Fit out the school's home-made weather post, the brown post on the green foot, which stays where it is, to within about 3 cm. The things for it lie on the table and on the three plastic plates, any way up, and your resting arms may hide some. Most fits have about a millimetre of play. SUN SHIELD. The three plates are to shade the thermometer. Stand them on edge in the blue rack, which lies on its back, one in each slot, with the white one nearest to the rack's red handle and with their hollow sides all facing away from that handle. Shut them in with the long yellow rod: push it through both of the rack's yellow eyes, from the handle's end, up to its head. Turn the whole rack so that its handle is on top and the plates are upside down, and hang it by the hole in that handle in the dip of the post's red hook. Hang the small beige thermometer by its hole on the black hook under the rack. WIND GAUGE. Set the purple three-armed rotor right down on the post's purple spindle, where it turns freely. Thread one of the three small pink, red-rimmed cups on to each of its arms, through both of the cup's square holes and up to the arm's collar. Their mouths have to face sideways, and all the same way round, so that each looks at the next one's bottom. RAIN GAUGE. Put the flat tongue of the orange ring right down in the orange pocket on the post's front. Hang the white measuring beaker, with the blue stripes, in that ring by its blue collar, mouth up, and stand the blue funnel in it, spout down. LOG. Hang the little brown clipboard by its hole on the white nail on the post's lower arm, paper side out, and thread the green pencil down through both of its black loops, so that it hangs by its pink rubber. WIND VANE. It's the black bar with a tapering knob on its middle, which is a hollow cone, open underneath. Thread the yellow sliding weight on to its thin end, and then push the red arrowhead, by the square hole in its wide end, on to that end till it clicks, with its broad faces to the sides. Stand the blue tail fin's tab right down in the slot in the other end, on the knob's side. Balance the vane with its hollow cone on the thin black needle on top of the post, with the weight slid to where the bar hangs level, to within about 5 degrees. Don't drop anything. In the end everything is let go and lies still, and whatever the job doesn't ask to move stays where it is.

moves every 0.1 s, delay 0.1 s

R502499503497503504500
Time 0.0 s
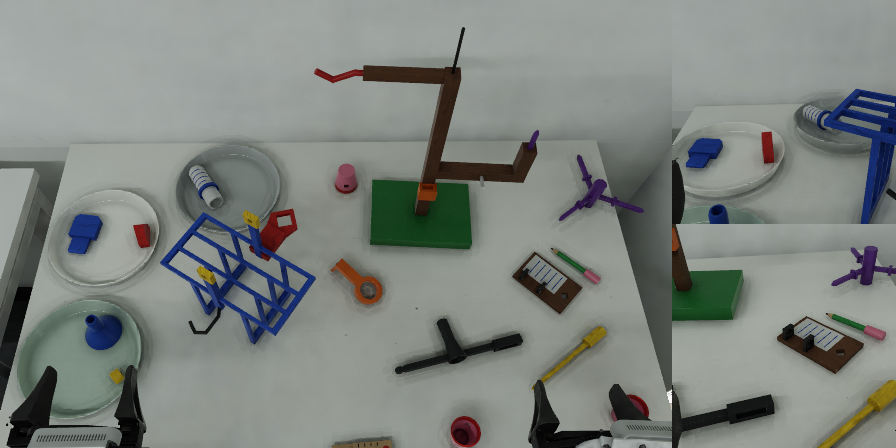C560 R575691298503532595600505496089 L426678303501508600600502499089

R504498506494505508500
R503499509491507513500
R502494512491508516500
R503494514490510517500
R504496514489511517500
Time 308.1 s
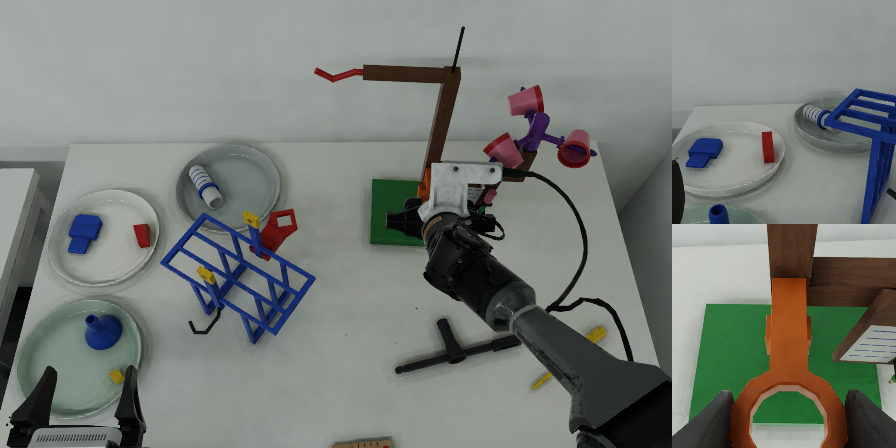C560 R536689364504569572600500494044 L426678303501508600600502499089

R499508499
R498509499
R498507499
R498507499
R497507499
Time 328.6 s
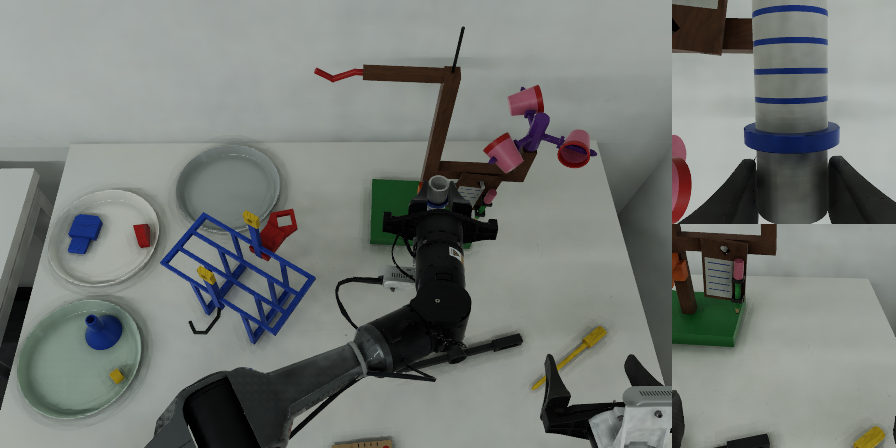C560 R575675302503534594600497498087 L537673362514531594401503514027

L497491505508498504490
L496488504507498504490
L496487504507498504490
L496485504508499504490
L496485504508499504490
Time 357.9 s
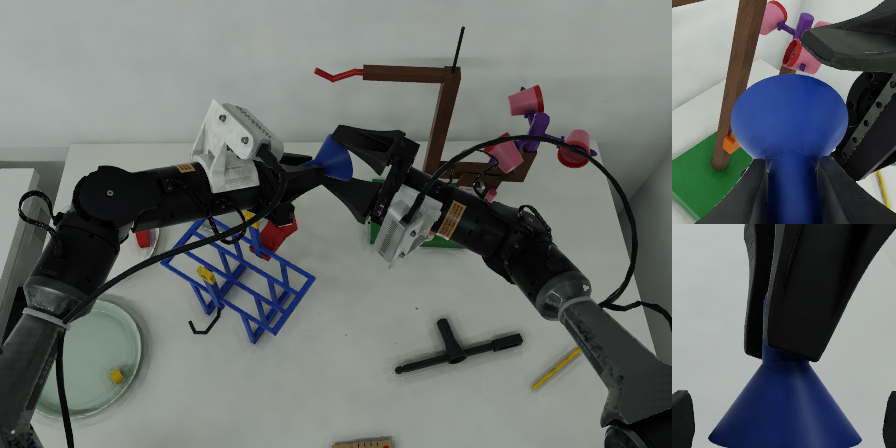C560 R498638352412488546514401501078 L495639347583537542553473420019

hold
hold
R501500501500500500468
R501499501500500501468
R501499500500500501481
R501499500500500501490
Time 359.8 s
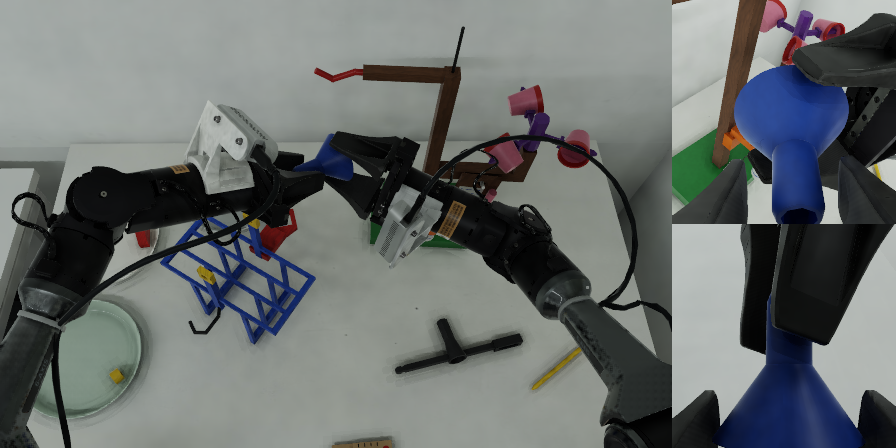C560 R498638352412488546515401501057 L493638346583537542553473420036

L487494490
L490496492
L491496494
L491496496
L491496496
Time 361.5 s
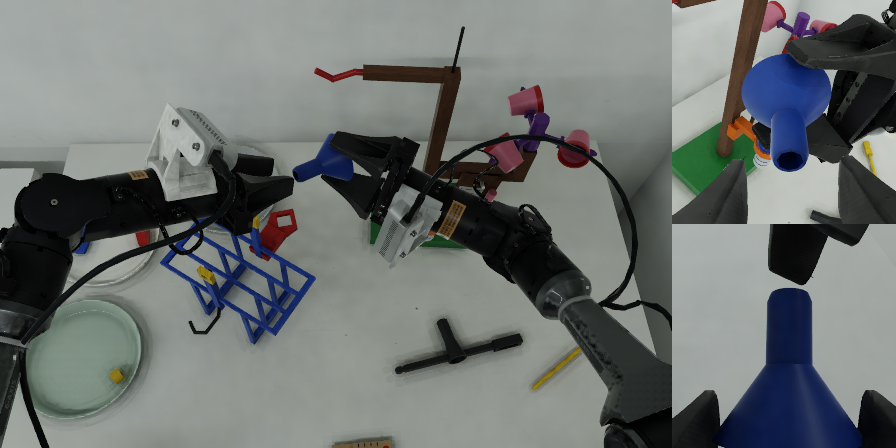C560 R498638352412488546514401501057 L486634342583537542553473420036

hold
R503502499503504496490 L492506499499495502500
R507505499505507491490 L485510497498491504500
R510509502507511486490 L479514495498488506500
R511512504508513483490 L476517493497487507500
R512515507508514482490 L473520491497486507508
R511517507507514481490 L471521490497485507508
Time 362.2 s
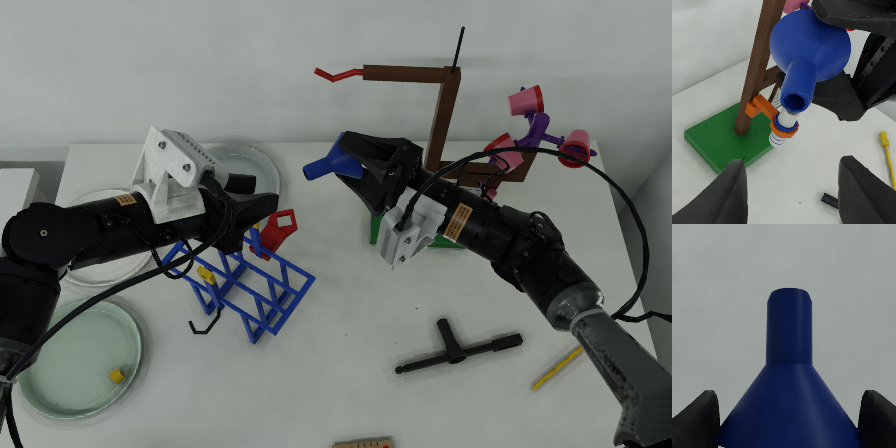C560 R502639354417496556500400492057 L480638338577542549562474426038

R512517507507514481490 L469523490497484507513
R513517507507514480490 L467523490498483508509
R513517507507513479490 L466524490498483508513
R514517507506513479490 L465524490499482507510
R514517506506512478490 L464525491500482507514
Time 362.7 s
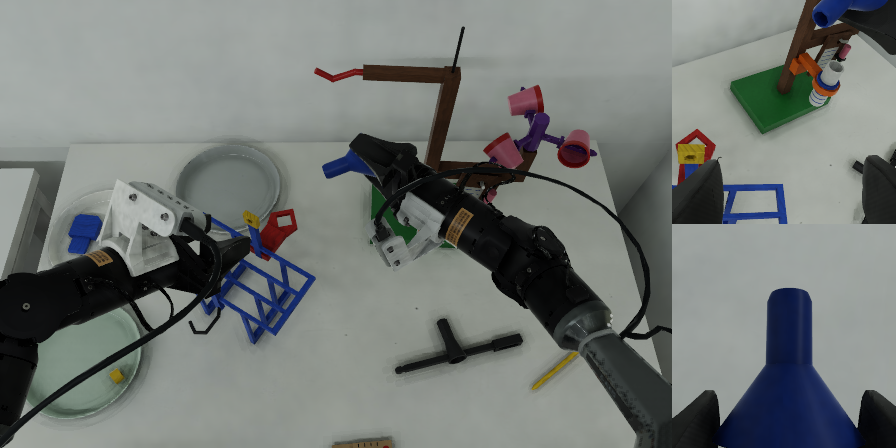C560 R508644357431509572473405486057 L469646330563549560576476440058

R515517505506512477490 L463525491501482507509
R515513506506511477490 L463524492502482507514
R515510506506511477490 L462524492503482507510
R516510506506511476490 L461524493504482508511
R517510506506510474490 L460524493505482508507
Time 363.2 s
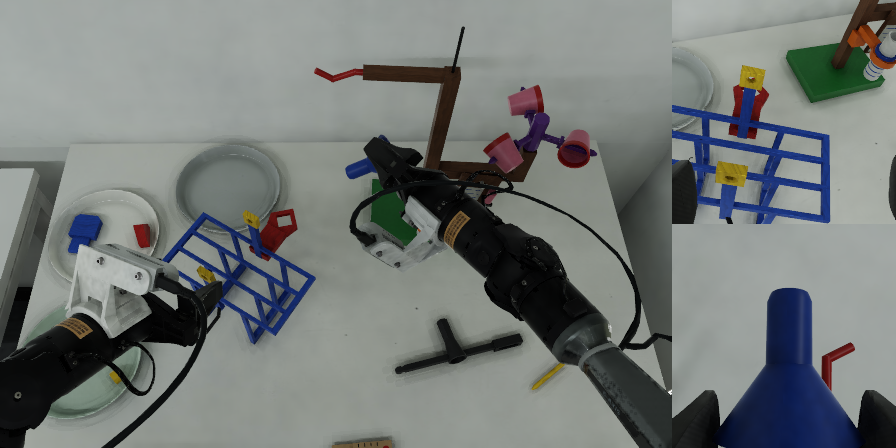C560 R515648360448522583447416488057 L457655321547552571588480456080

R517515507504510473490 L460523493506482508507
R517520509502510473490 L459522493507482509500
R517519508502509472490 L460520494508483509500
R518518507502508470490 L460519495509484510500
R518517507501508470490 L462517496510485510500
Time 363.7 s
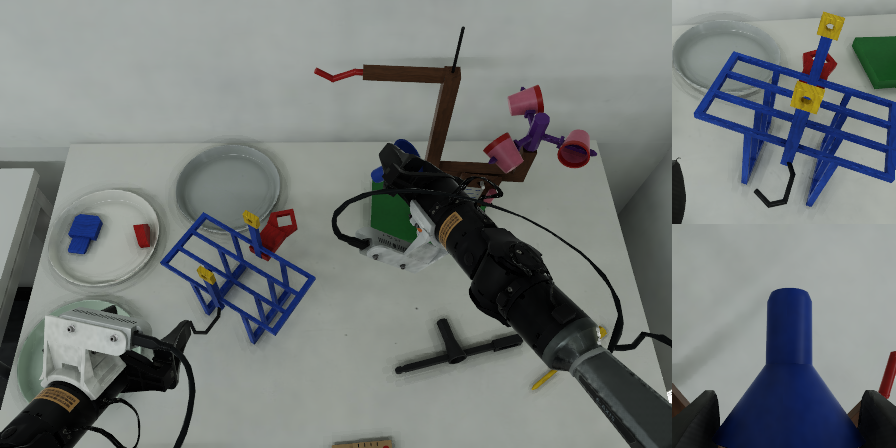C560 R522654362468533589424435496057 L445665312529550582596487474088

R519516506501508470490 L463515496510486511500
R519515506500507469490 L465512497510487511500
R520514506500507469490 L467510498510488511500
R520513506500506467490 L470508500509489511500
R520513505499505467490 L473506501508490511500
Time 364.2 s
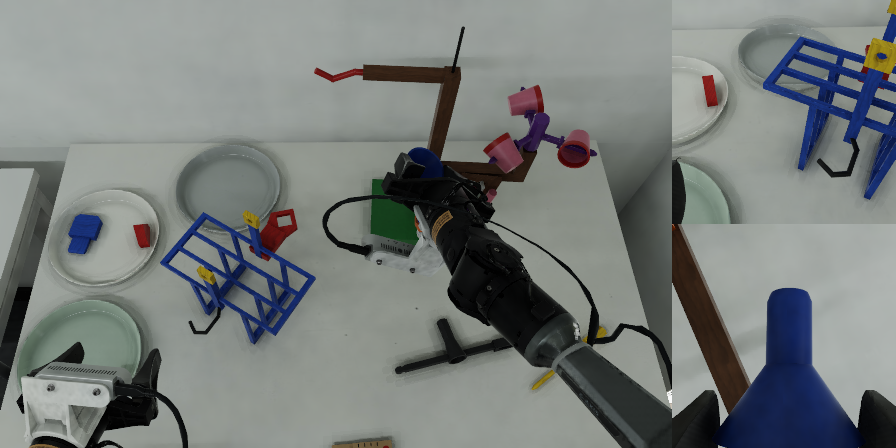C560 R529659363489543590408461507057 L435672306514542590599494488088

R518511505499504467490 L475504502507491511500
R517510505499503468490 L477504502506492511500
R514508505500503472490 L479503502505493511500
R512507505501502476490 L480502503504494511500
R510503505502501480490 L483499505504496510500
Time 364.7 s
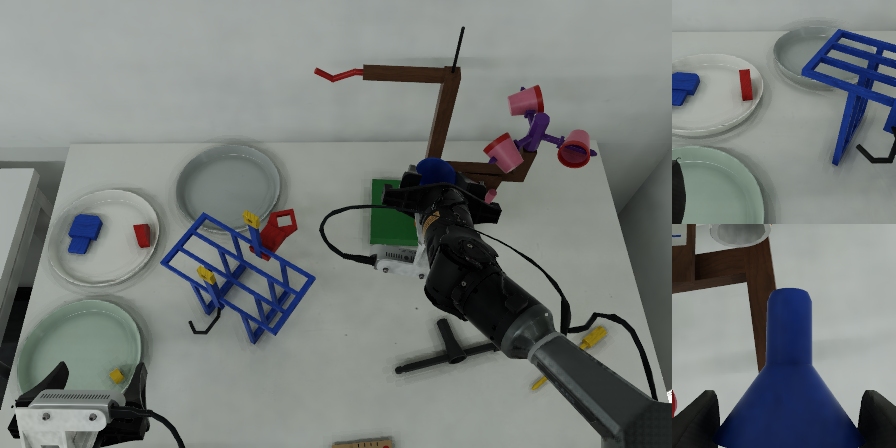C560 R533665363506549587402487514057 L429677303505538593600499496088

R509501505503499484490 L486496507503497508500
R508501505504499486490 L487493508503497507500
R508503505504499487490 L489491509503498507500
R508505504503499487490 L490491509503498507500
R507507504503499487490 L491490509503499507500
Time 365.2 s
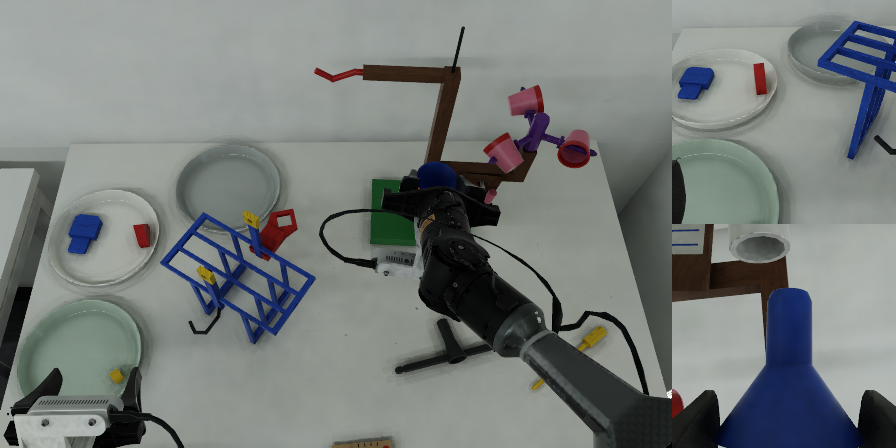C560 R534668363509550586402491515057 L427679303501538593600501498088

R506505504503498487490 L493491508503499506500
R506502505503498487490 L495492506503500504500
R505500504503498488490 L497493504502500503500
R506499504503498488490 L499495502
R506498504504498488490 L499497501
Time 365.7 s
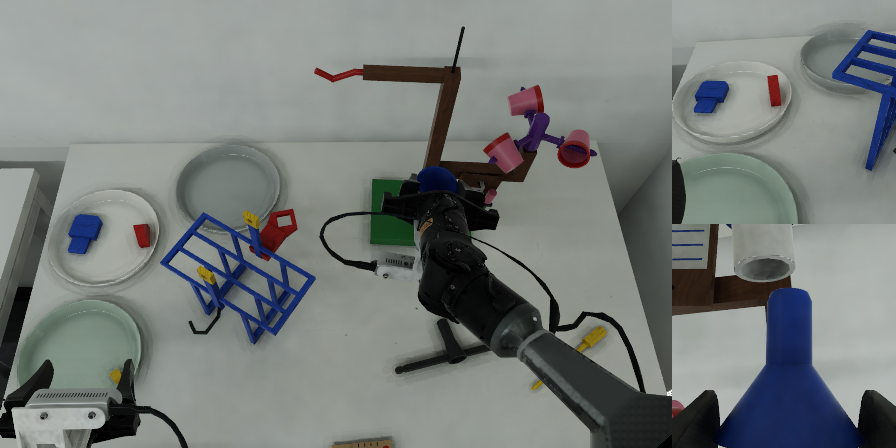C560 R534670363509551586402491516057 L425677305498536593600506500088

R506498504504498487490
R505498504503498489490
R504497503503499491490
R504496502502499493490
R504497501502500495490
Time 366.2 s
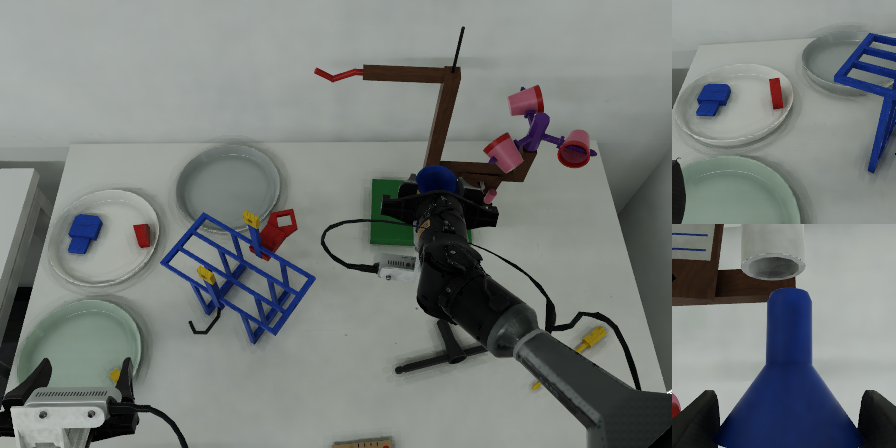C560 R535670364511548587401498513057 L425676305498535594600507500088

R503498501
R502499500
hold
hold
hold
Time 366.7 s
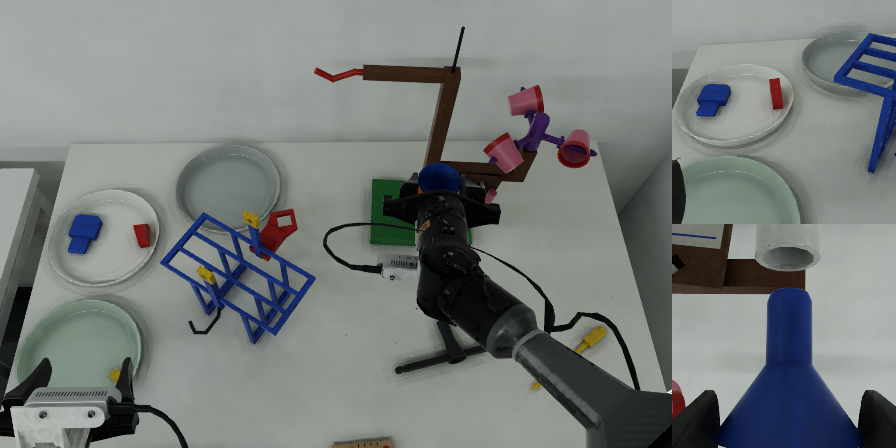C560 R535669364512547588401502513057 L425676305498535594600507500088

R502500500498503502490
R503499499496507502490
R502502500497505502490
R500504500498503502490
R498507500
R497508500499499501490
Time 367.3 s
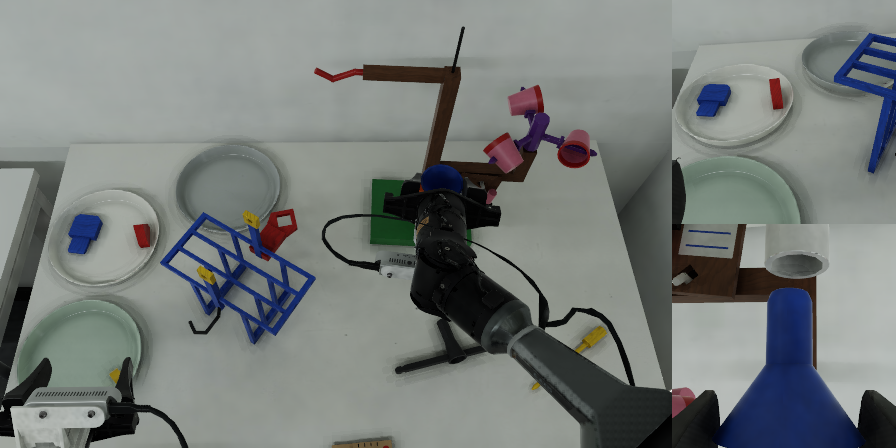C560 R537670364517549585402501518057 L425676305498535594600507500088

R497508500
R497505500
R496502501
R496500501
R496500501
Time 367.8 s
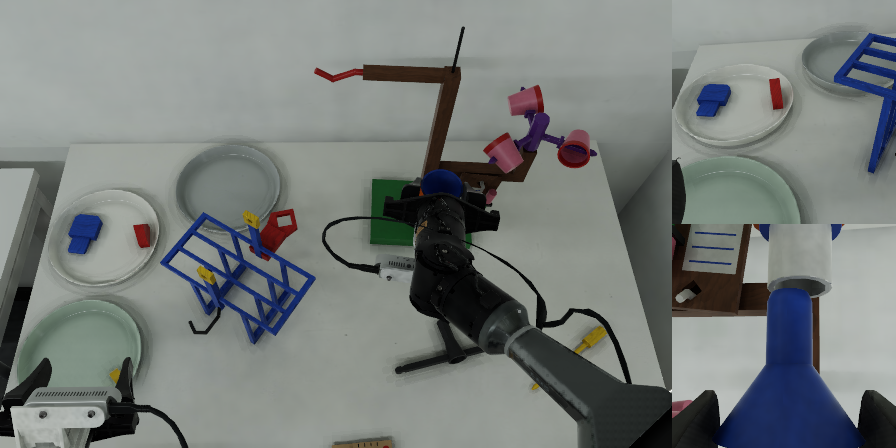C560 R537672364517550585402501519057 L425676305498535594600507500088

R496500501
R496500501
R497500501
hold
hold
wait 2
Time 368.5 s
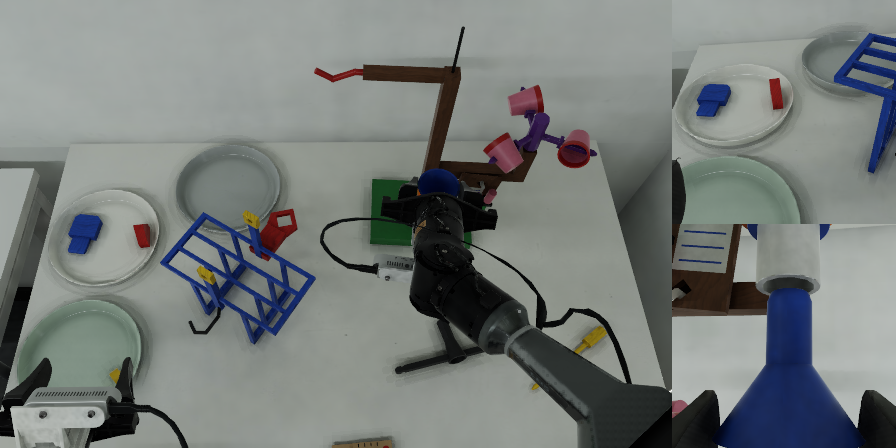C560 R536672364515550585402501517057 L425676305498535594600507500088

R501502500
R501504500
R501505501
R501505501
R501505501
R502505501
R502505501
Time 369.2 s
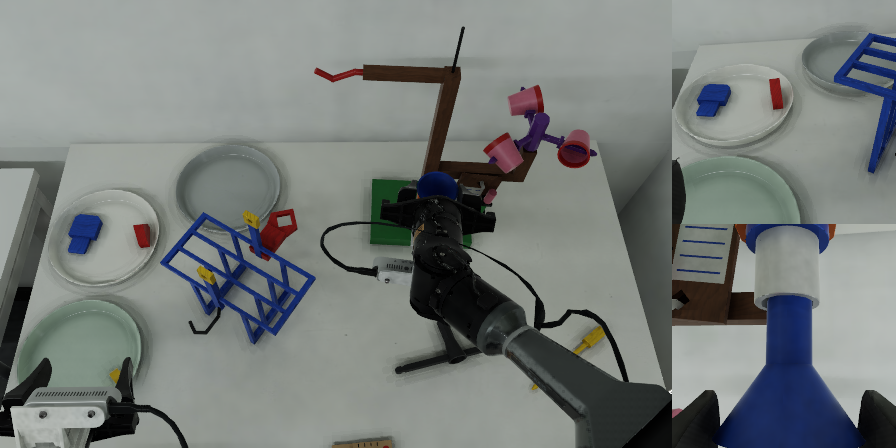C560 R536674364515550585401501517057 L425676305498535594600507500088

R502505501
R503507501
R503508501
R503507501
R503506501
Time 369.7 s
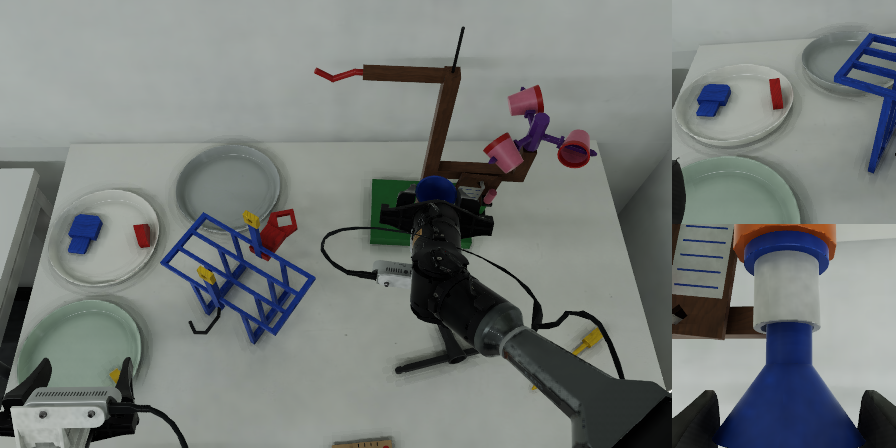C560 R535677364515550585401501516057 L425676305498535594600507500088

R503507501
R503506501
R504507501
R504507500
R504506500
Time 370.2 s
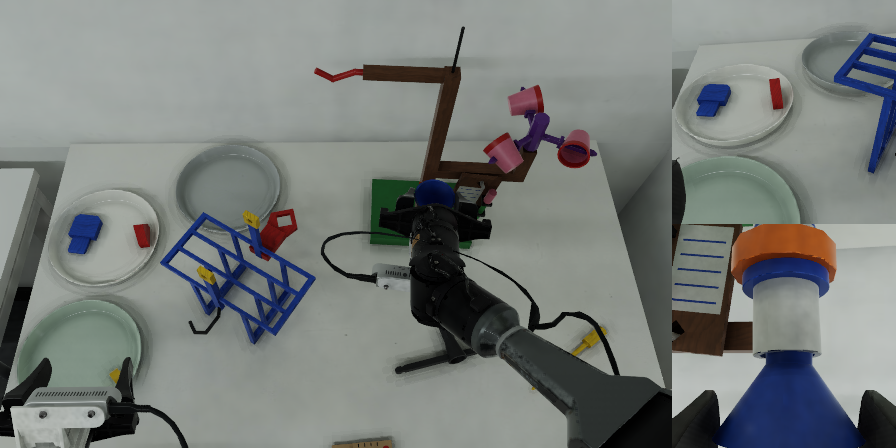C560 R535680364514550585401501516057 L425676305498535594600507500088

R503504500
R503501500
R503500500
R503500500
R503500500
R503500500
R503500500
R503500500
R503500500
R502500500
R502500500
hold
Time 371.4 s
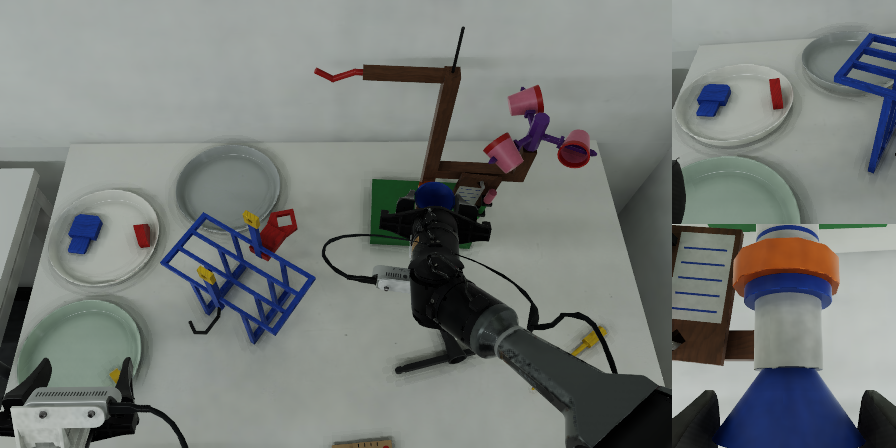C560 R536681364515550585401501516057 L425676305498535594600507500088

hold
hold
R501500500500501500514
R501500500501501500514
R500500500501501500510
hold
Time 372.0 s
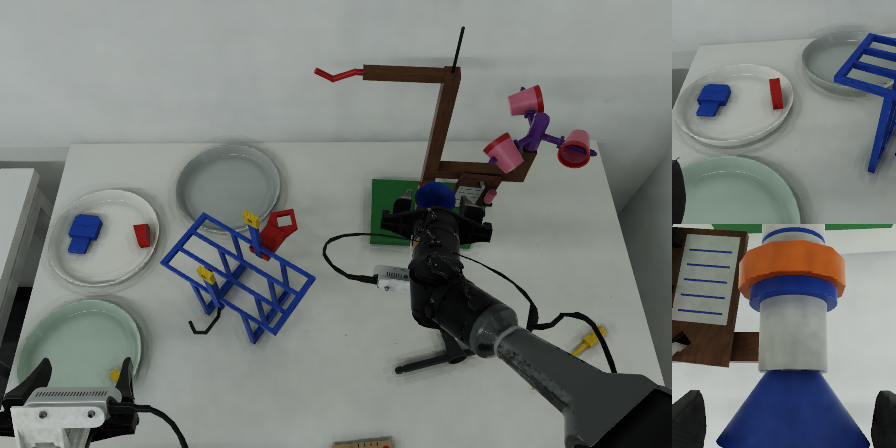C560 R536681364516550585402500518069 L425676305498535594600507500088

hold
R498499500
R498490488
R499481476501500500500
R499482475
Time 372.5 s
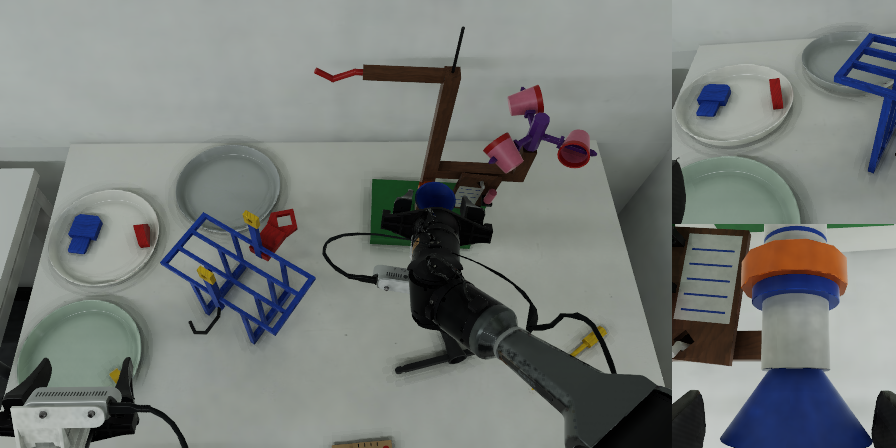C560 R536680363516549585402501518069 L425676305498535594600507500088

R498487481
R498495487499500500500
R498498489
R498498489
R498498490499499500500
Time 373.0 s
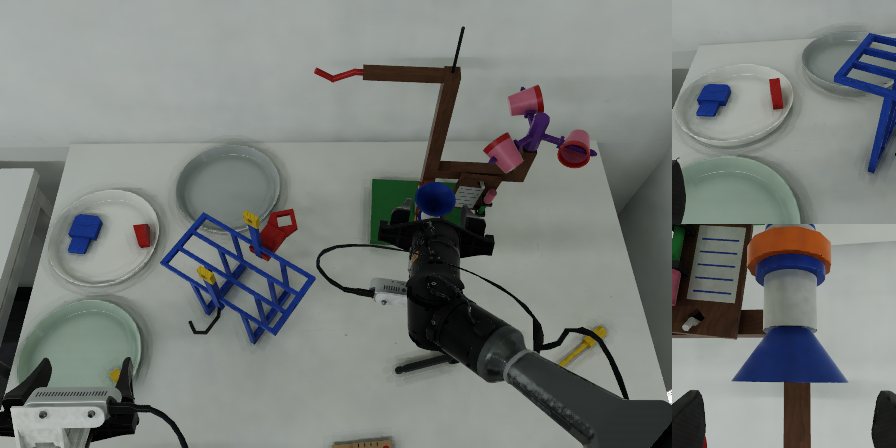C560 R535676357516549586402501518069 L425676305498535594600507500088

R499499493
R499500495
R500501497
R500501497
R500501498
R500500498
hold
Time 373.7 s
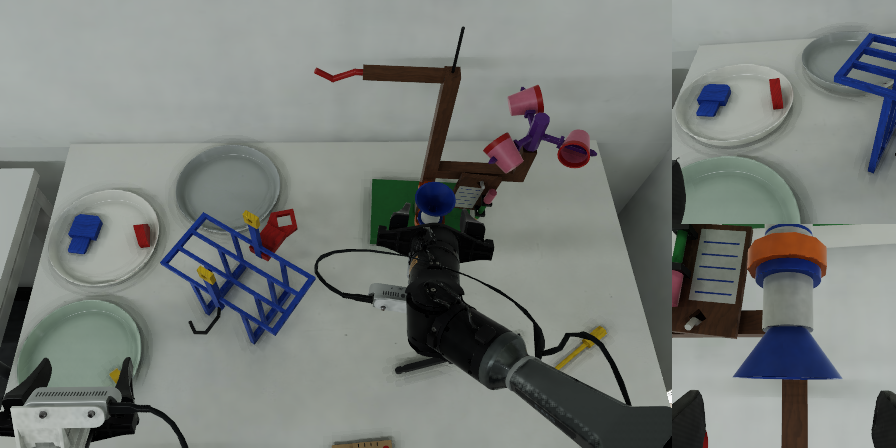C560 R534675355516549586402501518069 L425676305498535594600507500088

hold
hold
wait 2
R498505489495499503500
R497509477490499505500
R502517472485502508495
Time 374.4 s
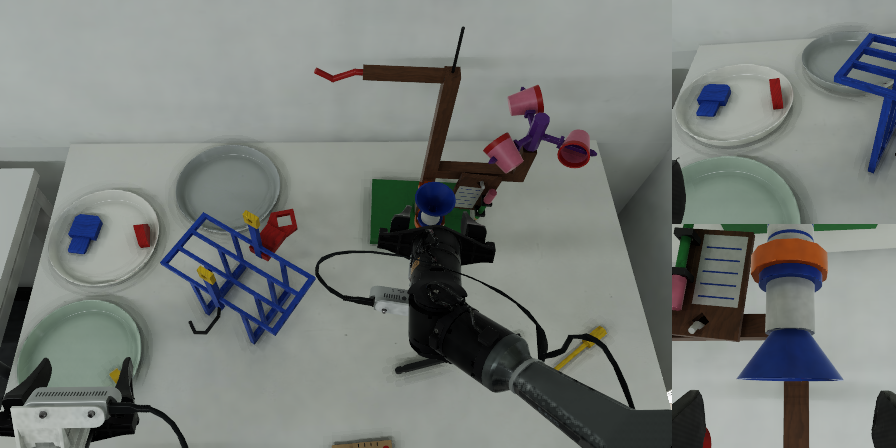C560 R535676353515552584402500518069 L425676305498535594600507500088

R507523473483506510495
R509525479483510512492
R509524485484513513494
R509525489485515513492
R508525491485515513495
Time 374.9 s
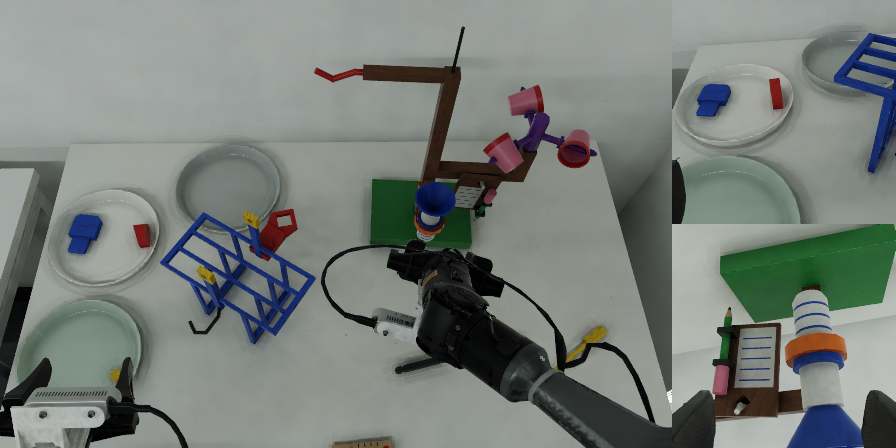C560 R537684343515570569405491530059 L425676305498535594600507500088

R508524492486516513493
R507525492486516513495
R507524492486517512492
R506524493486517512494
R506525493486518512493
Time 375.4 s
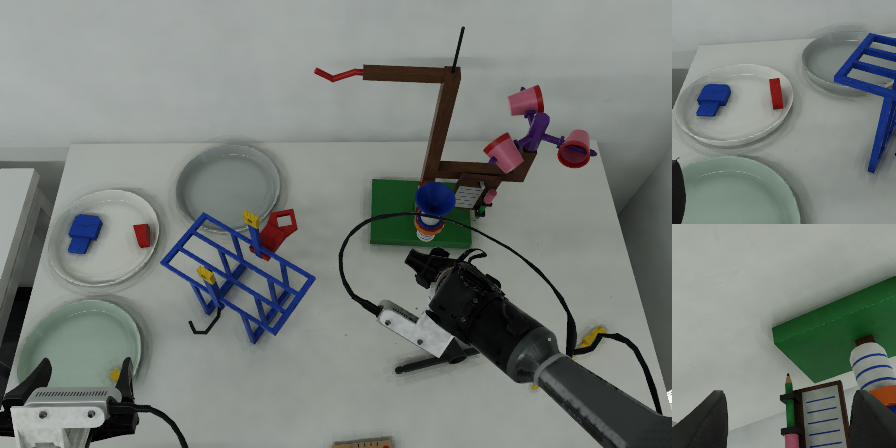C560 R543691337518584551416486553048 L425676305498535594600507500088

R506525492486518512495
R507525491485518512500
R507525490485519512500
R507526489485519512500
R506527488484519511500
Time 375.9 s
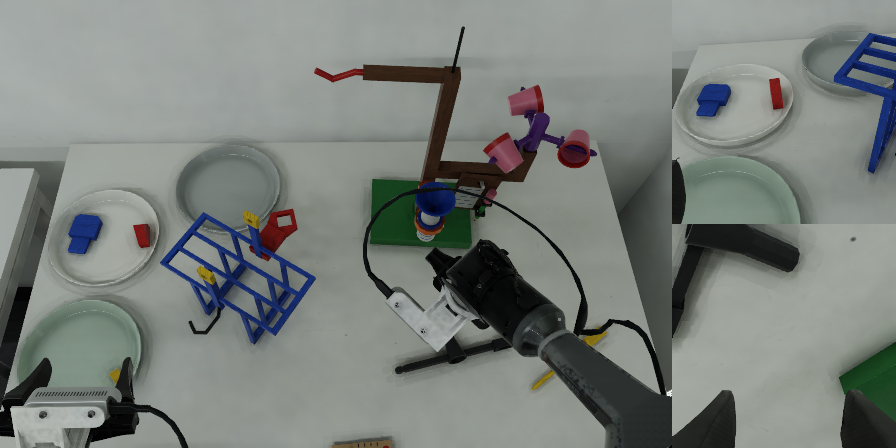C560 R548699333517594530434489574043 L425676305498535594600507500088

R506527488484519511500
R506526487484519511500
R502519491489514509500
R501518492489514509500
R500518491489514509500
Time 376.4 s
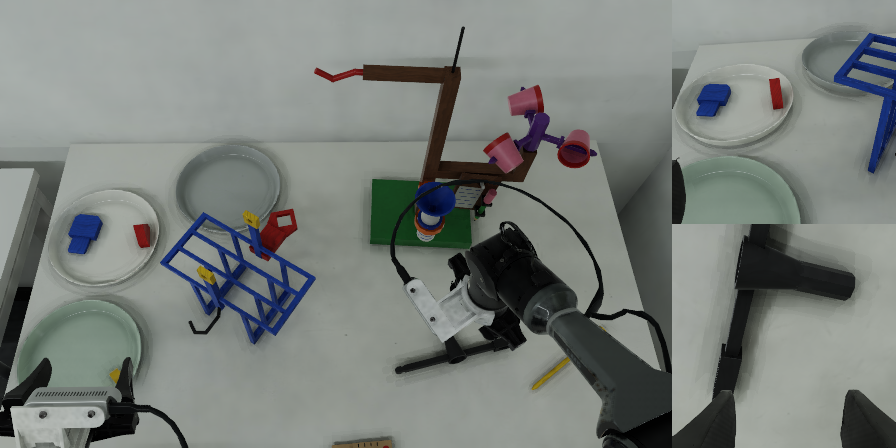C560 R553706328513599510452497588043 L425676305498535594600507500088

R500518491489514509500
R499516492490513508500
R498514492491511507500
R497513493491510507500
R497513493491510507500
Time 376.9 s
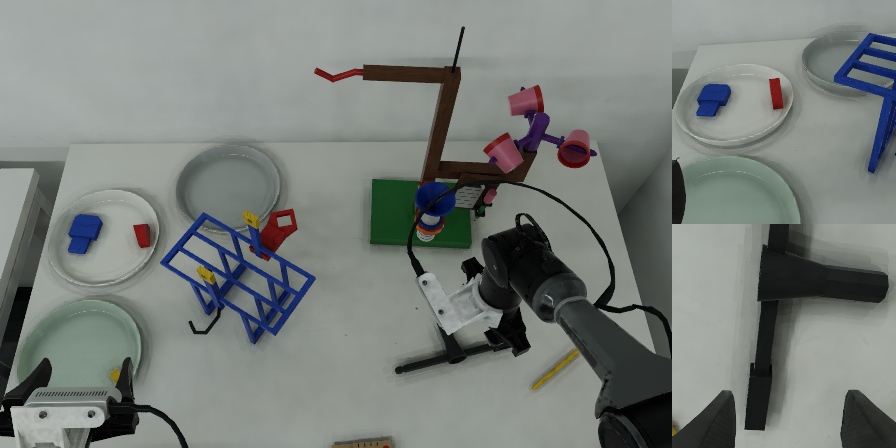C560 R556710325508600499464504593043 L425676305498535594600507500088

R496512493492509507500
R495510493492510507500
R494508492492510508500
R493507493493509507500
R492506495495507506500
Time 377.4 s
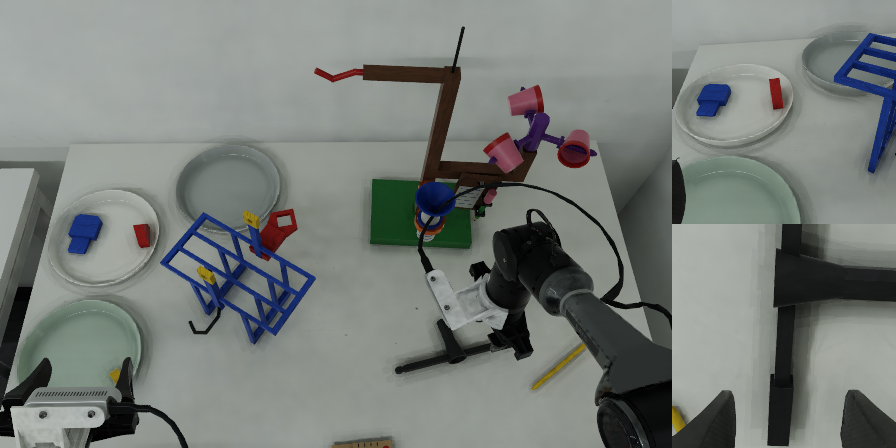C560 R557712323503600491471509595043 L425676305498535594600507500088

R492505497496505505500
R492505497497505505500
R492505497497505505500
R492505497497505505500
R493505498497504504500
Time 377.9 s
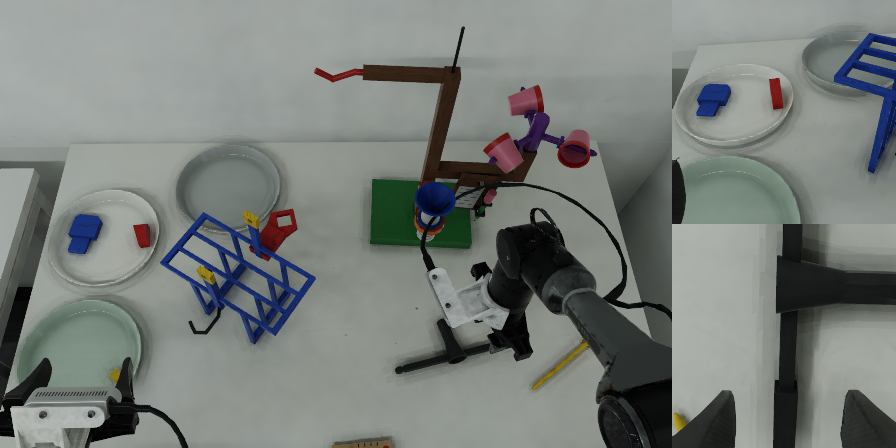C560 R556713323500599490473510596043 L425676305498535594600507500088

R496503498498502502500
R498502499
hold
hold
hold
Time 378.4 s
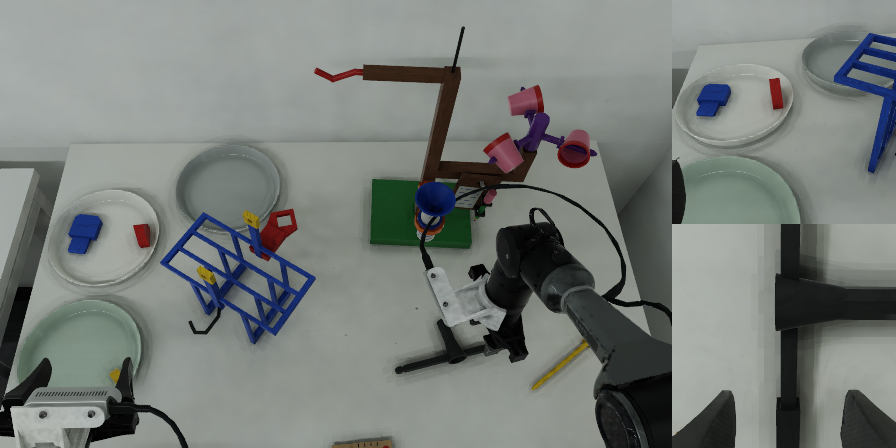C560 R555714322498599488475511596043 L425676305498535594600507500088

R497510498500499500491
R495519496500499500491
R495519496501498500495
R496519497501499500492
R497517499501499500492
R497517499501499500495
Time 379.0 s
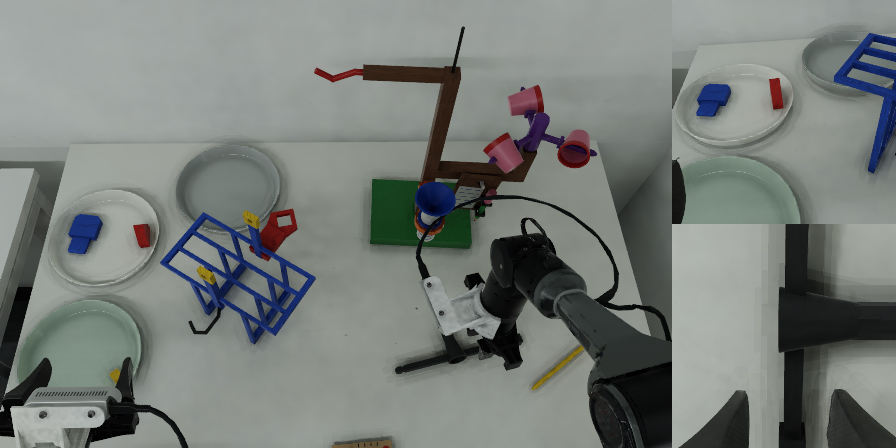C560 R554719321498599487475512596030 L425676305498535594600507500088

R498512499
R498510499
R498509499
R498511499
R498511499
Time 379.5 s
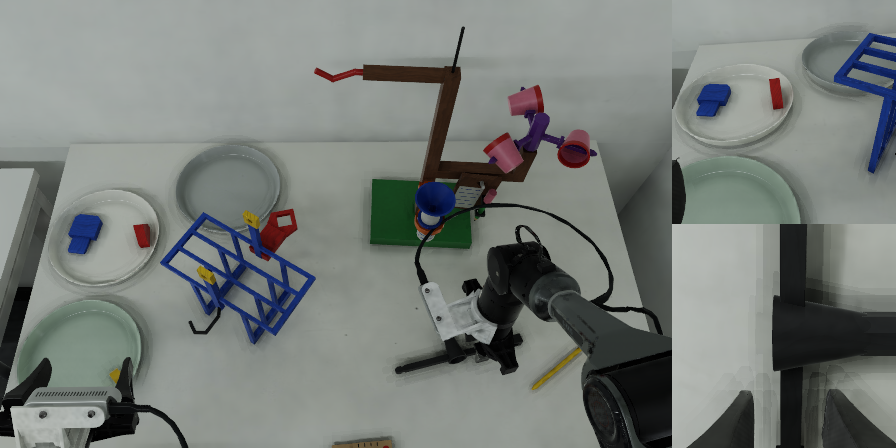C560 R554724321498599488476511596028 L425676305498535594600507500088

R498510499
R499506499
R500502500500499500500
hold
hold
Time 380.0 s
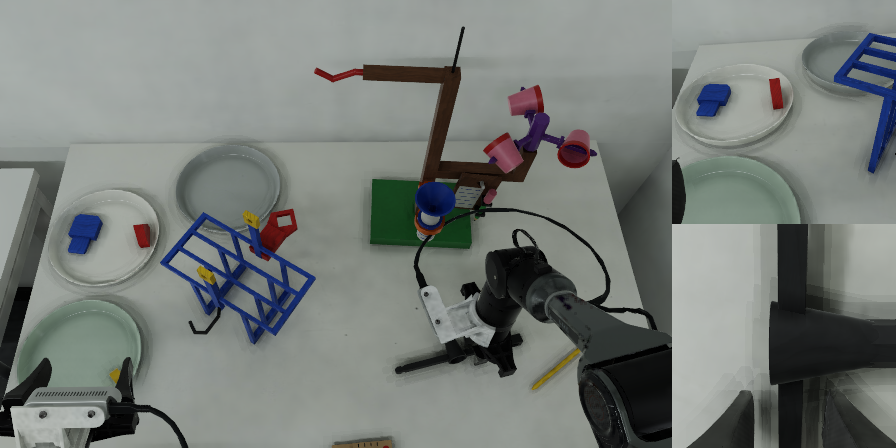C560 R554726321498599488475512596028 L425676305498535594600507500088

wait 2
R499500501501499500472
R499500501501500500472
R500500501501500500486
R500500501500500500492
R500500501500500500492
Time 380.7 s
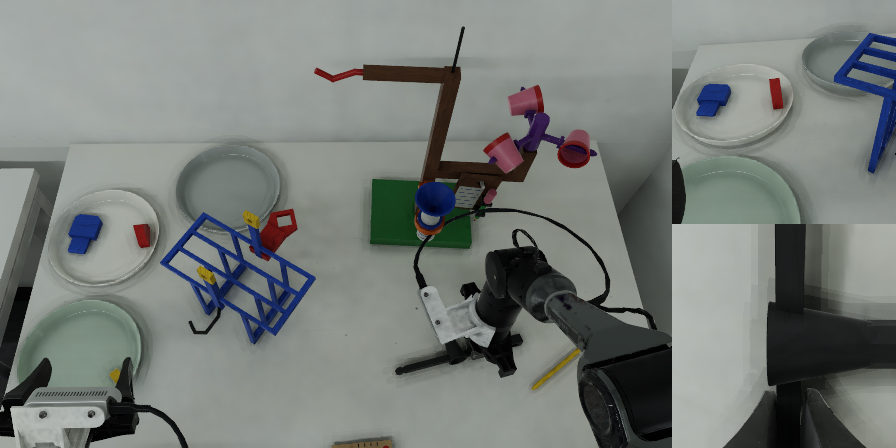C560 R554726321498599488475512596008 L425676305498535594600507500088

R500500501500500500492
R503483503502501500492
R506466505503502499492
R505465498503505497492
R505472490503509494492
R506483487504514493492
R506489488505518493492
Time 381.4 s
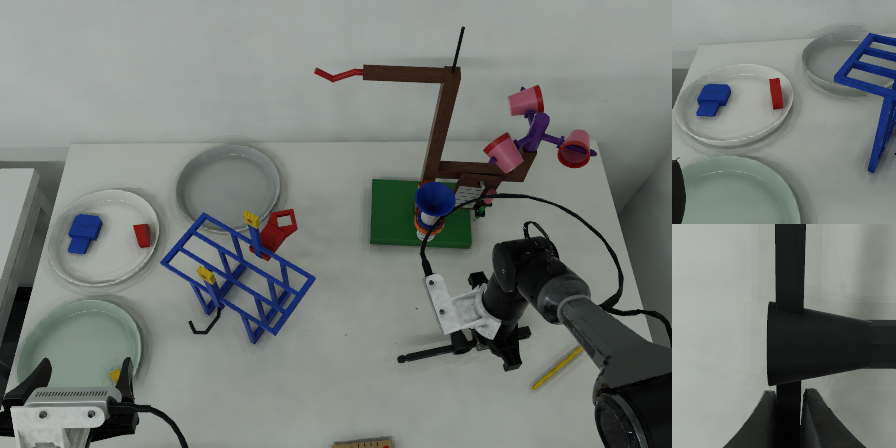C560 R555717321499600492482508598008 L425676305498535594600507500088

R508493490504522494492
R509495494504524496492
R507496498503525498492
R505497499502525500492
R504497500502525501492
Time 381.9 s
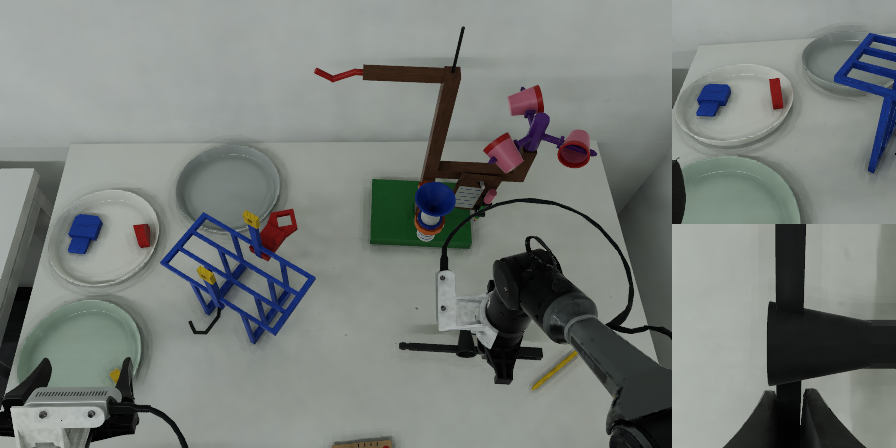C560 R556714317503600494513506599008 L425676305498535594600507500088

R504497500501524502492
R503498501501521502492
R502498501501519502492
R501498501502516502492
R501498501502515502492
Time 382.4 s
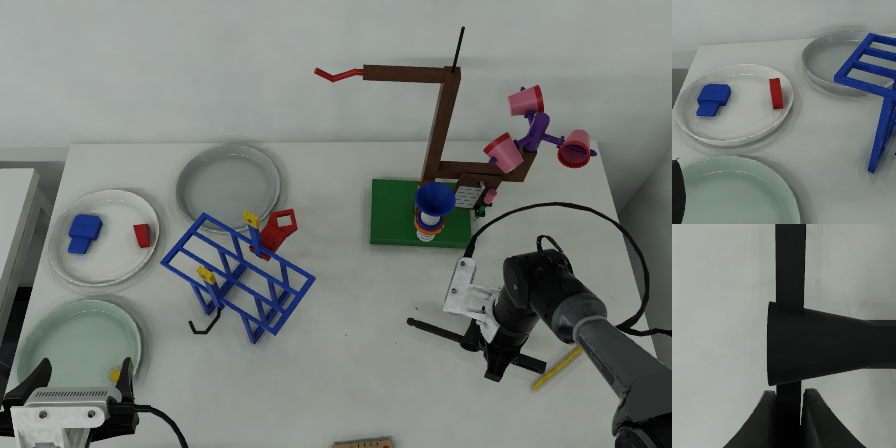C560 R557714317500600494540506591008 L425676305498535594600507500088

R501499502502515502492
R501499503502515501492
R501499504502518501492
R500499505503520502492
R500499506503523502492
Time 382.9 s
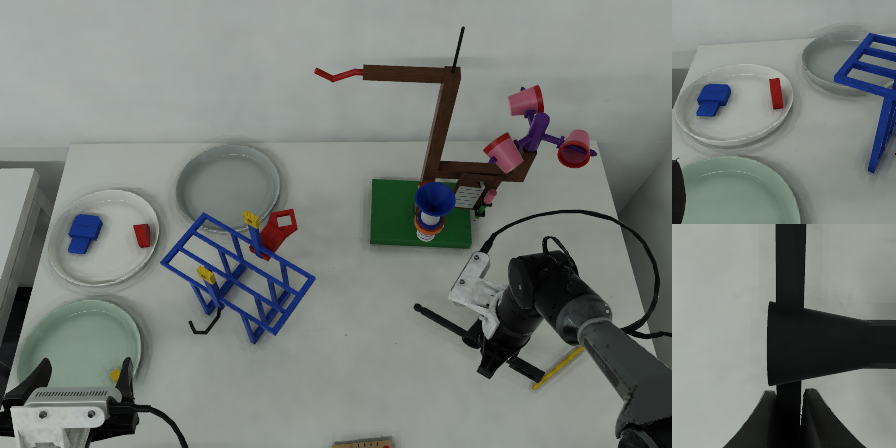C560 R557714316498600494558506581008 L425676305498535594600507500088

R499499507503524503492
R499498508503525503492
R499498508503525503492
R499499509503526503492
R499499509504526503492
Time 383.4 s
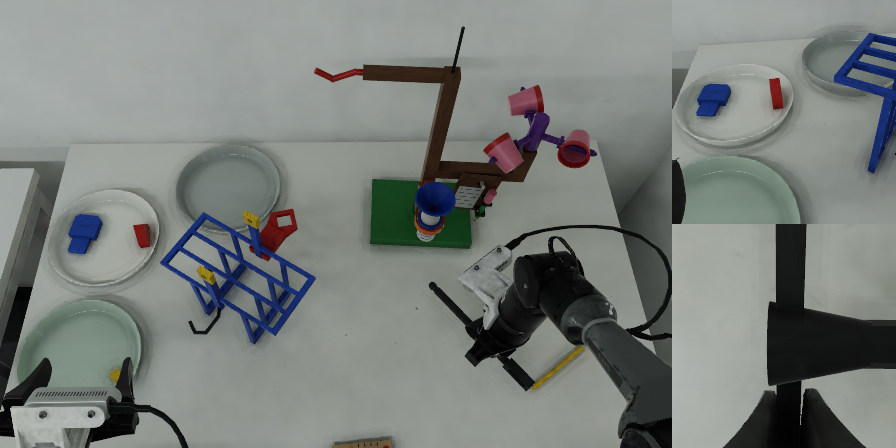C560 R557714318494600496581507559008 L425676305498535594600507500088

R499501510503526503492
R499503510502525503492
R498501513502525503492
R498500516503525503492
R497499516503526503492
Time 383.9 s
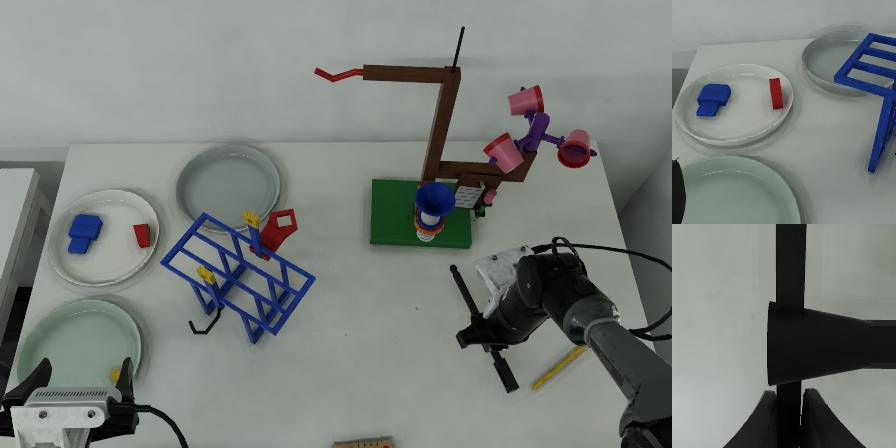C560 R556714320491600499595509529008 L425676305498535594600507500088

R498498516503526503492
R498499516502526503492
R498499516502526503492
R497499516502525503492
R496499516502525503492
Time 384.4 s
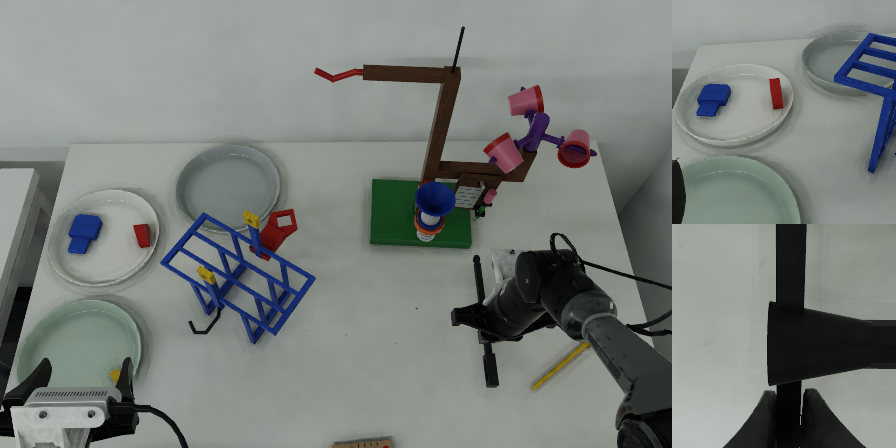C560 R555715322489599501599511495008 L425676305498535594600507500088

R495499515501524502492
R495499515501523502492
R495499515502523501492
R497499515502523501492
R497499516502524500492
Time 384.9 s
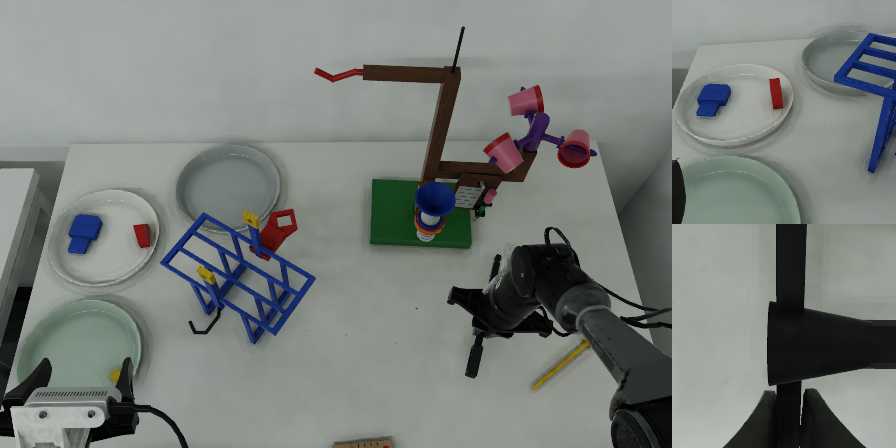C560 R554715325488599502592512463008 L425676305498535594600507500088

R498499517502524500492
R498500517503524499492
R498500517504524499492
R498500518505524498492
R499499520506523498492
